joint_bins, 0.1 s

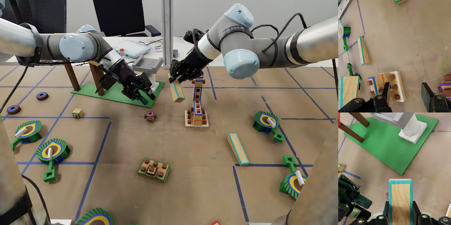R joints 96 -78 113 -146 -59 -6, 554 -43 196, 24 55 -80, 36 -82 -45, 31. L joints -91 -111 -103 -74 49 206, 509 58 138, -24 -67 -70, 24 66 -71, 46. Camera -67 -31 587, 74 2 -67, 2 -100 -1

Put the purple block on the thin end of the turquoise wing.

128 128 128 128 128 128 1 121 126 130 136 146 108 133
